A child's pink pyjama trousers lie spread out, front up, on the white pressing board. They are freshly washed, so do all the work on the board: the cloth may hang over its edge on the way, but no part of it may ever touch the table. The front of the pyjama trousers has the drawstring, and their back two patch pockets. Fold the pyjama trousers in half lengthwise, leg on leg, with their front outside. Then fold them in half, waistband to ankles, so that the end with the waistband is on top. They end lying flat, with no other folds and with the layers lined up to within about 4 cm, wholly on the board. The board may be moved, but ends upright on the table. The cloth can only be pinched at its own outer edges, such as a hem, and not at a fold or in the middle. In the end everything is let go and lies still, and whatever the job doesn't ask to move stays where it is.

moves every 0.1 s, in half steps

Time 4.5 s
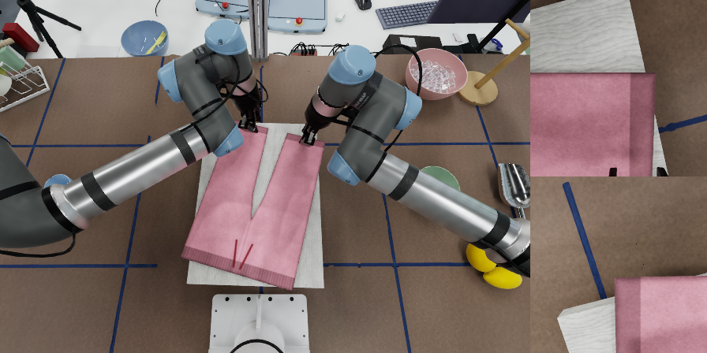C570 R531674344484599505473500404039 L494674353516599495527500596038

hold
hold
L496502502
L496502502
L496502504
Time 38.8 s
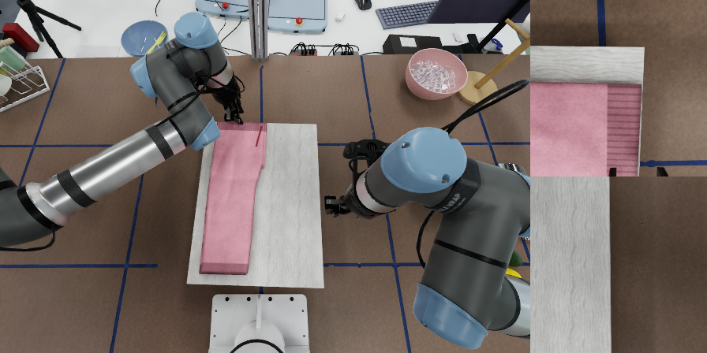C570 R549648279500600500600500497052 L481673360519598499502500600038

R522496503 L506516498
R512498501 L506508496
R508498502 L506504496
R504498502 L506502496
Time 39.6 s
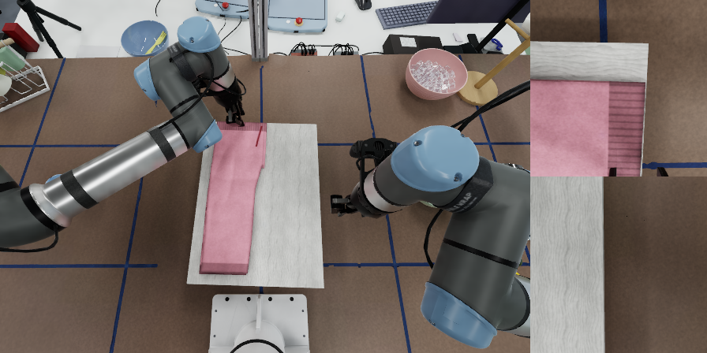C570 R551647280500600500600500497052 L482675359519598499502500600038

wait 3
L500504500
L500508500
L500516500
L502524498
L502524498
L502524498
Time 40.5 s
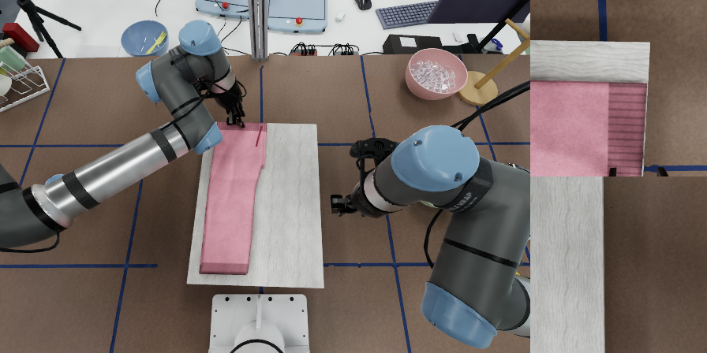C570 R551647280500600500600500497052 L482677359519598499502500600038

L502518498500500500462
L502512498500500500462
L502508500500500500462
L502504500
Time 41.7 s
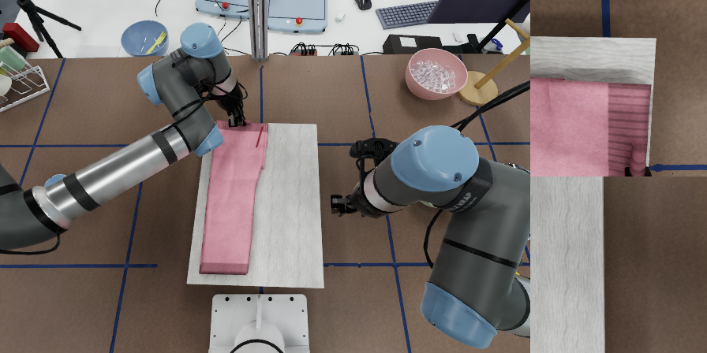C570 R551647280500600500600500497052 L483676357519598499502501600012

L496350466
L494318458
L494296452
L494284448500502500490
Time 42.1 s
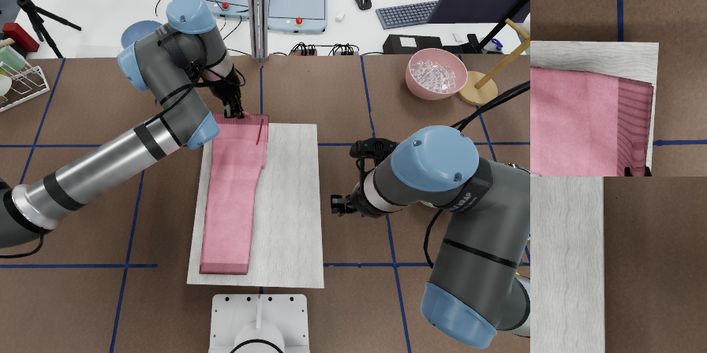C570 R551647280500600500600500497052 L483656353519598499502501600012

L494292450
L494302452
L494338462
L499370470
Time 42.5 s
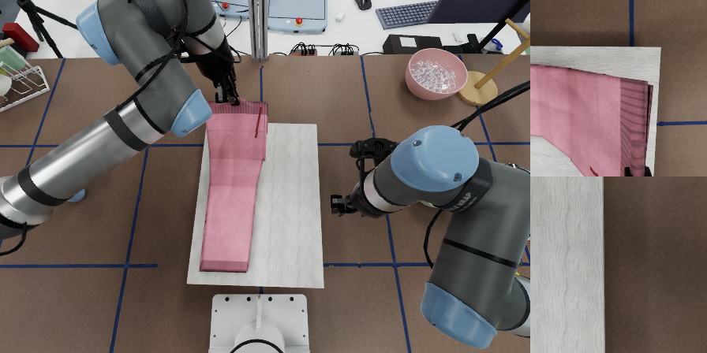C570 R551647280500600500600500497052 L482634347519598499502501600012

L499412480
L500444490
L500468496
L500480500
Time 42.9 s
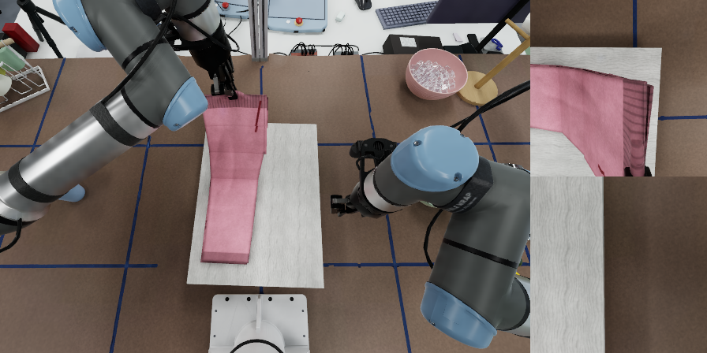C570 R551647280500600500600500497052 L482626345519598499503501600012

L500488500
L500490502
L500492502
L500494502
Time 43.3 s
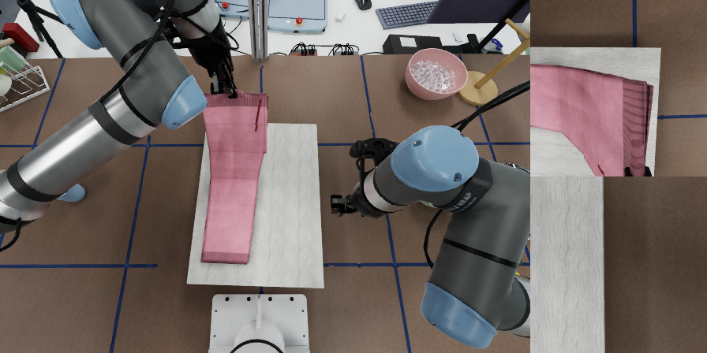C570 R551647280500600500600500497052 L482625345519598499503501600012

hold
hold
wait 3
L499502484
L499500470502500500490
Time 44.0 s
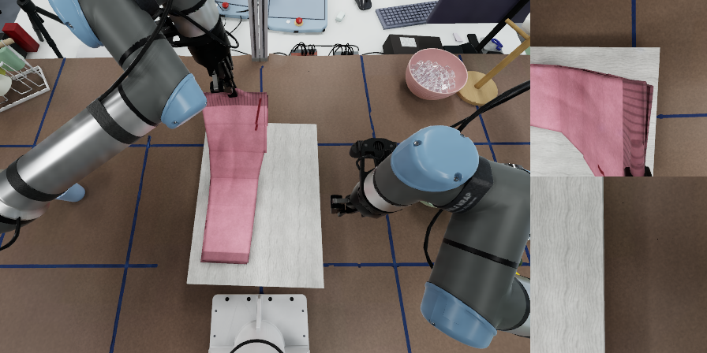C570 R551647280500600500600500497052 L482624345519598499503500600012

L497498428506500500490
L495498392510500500490
L493496346514500499490
L492494312516502499490
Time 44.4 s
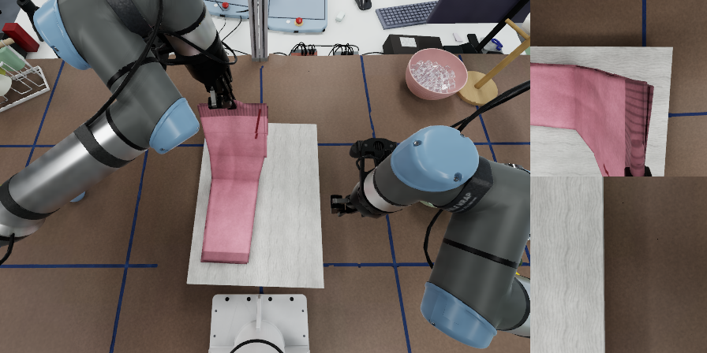C570 R551647280500600500600500497052 L482623334519598503503496600012

L490502286520502501490
L490508272524500501490
L490524268528500499490
L489538266532500499490
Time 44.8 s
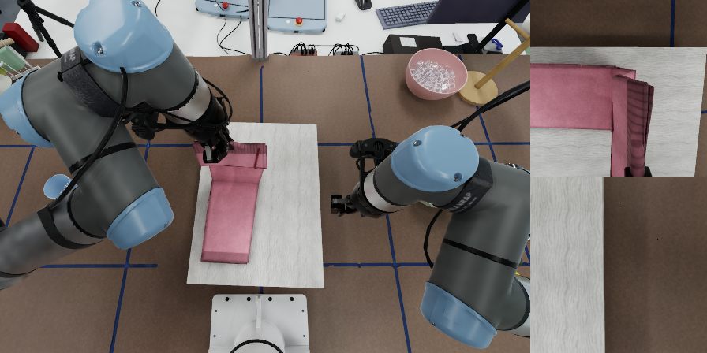C570 R551647280500600500600500497052 L481625307519597512503487599012

L488558274534500498490
L488576282536500498490
L489598298534500498490
L492614312534500496490
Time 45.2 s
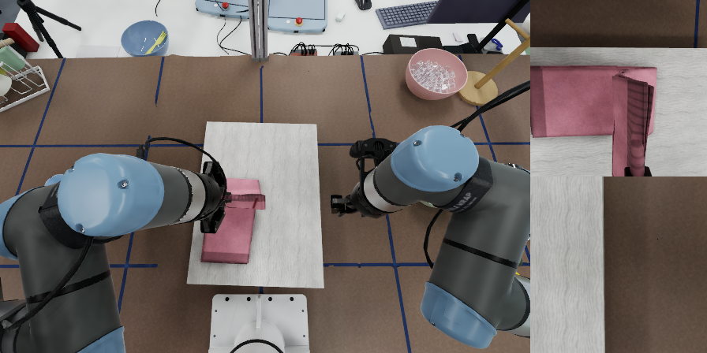C570 R551647280500600500600500497052 L480634281519595526504472596012

L493626336530500497490
L493632354526500497490
L494630376520500497490
L495628392516500499490
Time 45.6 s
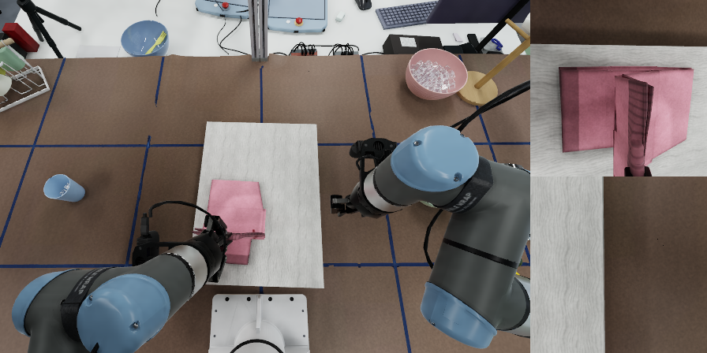C570 R551647280500600500600500497052 L480649264520591537503462592012

L494616412510500500490
L495600426508500500490
L496578446
L496558460
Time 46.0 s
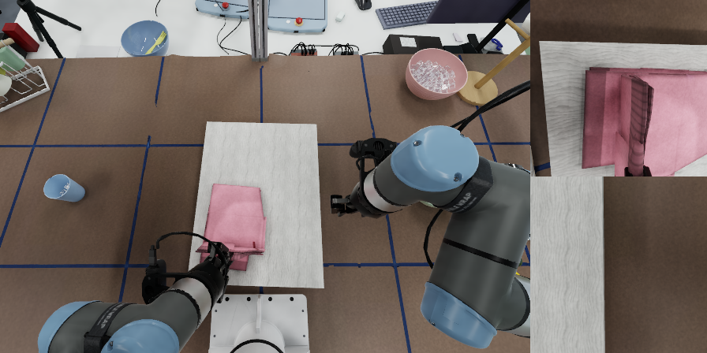C570 R551647280500600500600500497052 L479661255521589540503458591012

L497534468500500502540
L497514474500500502540
L497504480500500502540
L497502486500500502540
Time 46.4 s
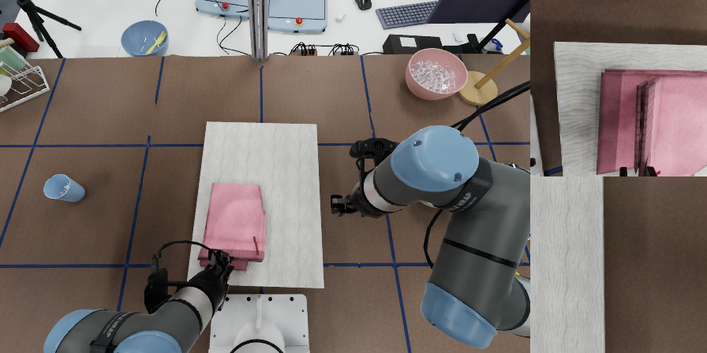C570 R551647280500600500600500497052 L479664252520589541503458591028

L498500490500500500532
L500500494500500500516
L500500496
hold
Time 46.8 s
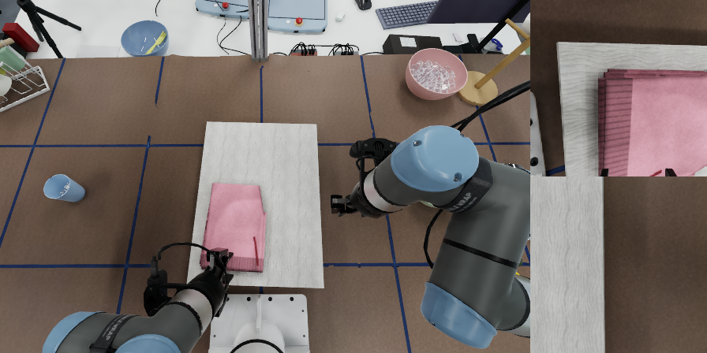C570 R551647280500600500600500497052 L479664251520589541503458591052

hold
hold
hold
hold
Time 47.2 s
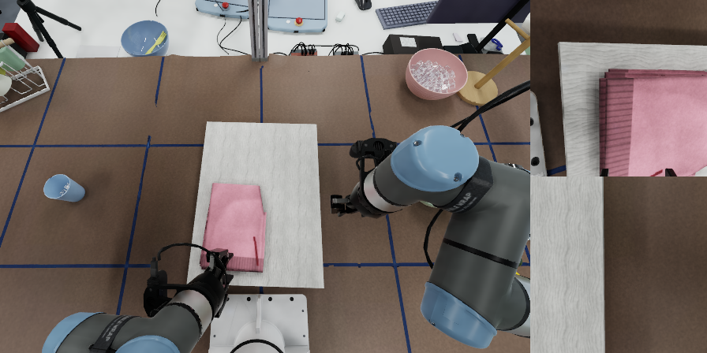C570 R551647280500600500600500497052 L479664251520589541503458591052

hold
L496486500
L492472500
L470442505496500500500
L450416510494500502500
L403412528482498507500
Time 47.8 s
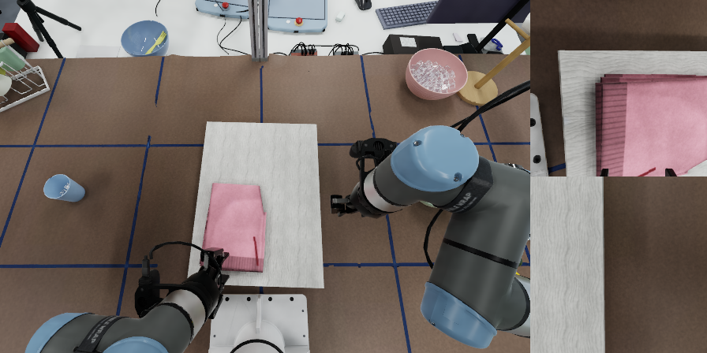C570 R551647280500600500600500497052 L476658251520590540503459591052

L362414548473498513500
L327430562465496518500
L303442571459496520500
L291454575455494522500
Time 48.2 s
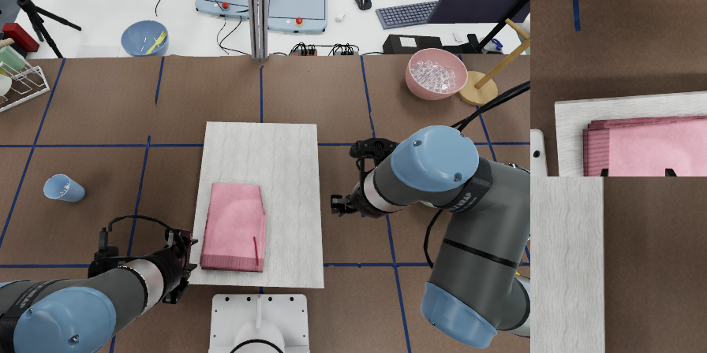C570 R551647280500600500600500497052 L457649258513595528504472596052

L285460578453494522500
L297466573455494520500
L313470568457494518500
L350476555465496514500
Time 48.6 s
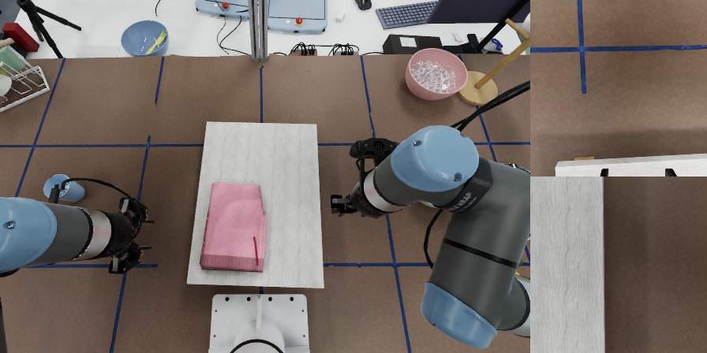C570 R551647280500600500600500497052 L433645267504599509504490599052

L384482541472496511500
L423488527482498507500
L455494516490498504500
L476496509
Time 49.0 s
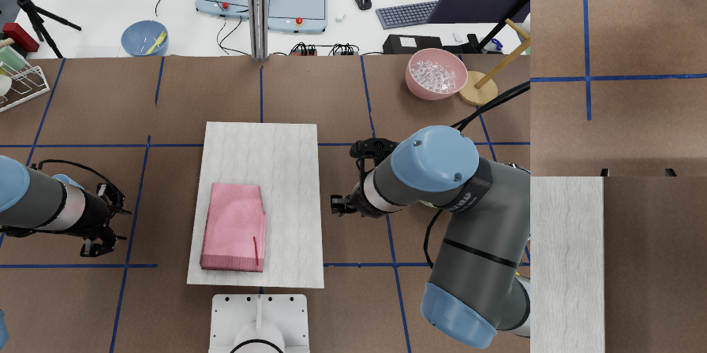C570 R551647280500600500600500497052 L422643271500600501503499600052

L488498505
L494500504
L496500502
hold
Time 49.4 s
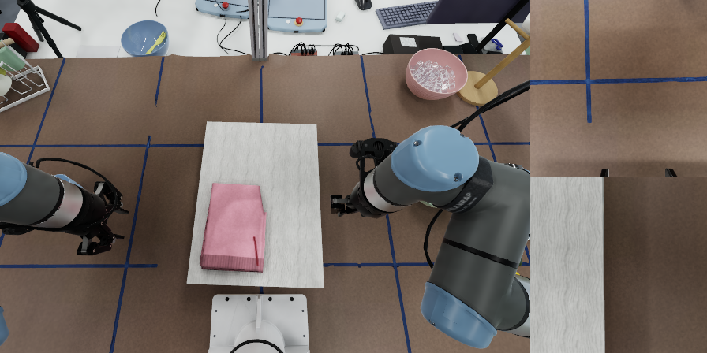C570 R551647280500600500600500497052 L421643272500600500503500600052

hold
hold
hold
hold
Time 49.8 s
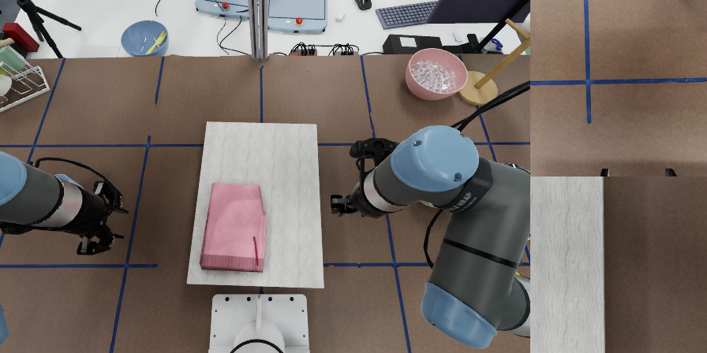C570 R551647280500600500600500497052 L421643272500600500503500600052

hold
hold
hold
hold
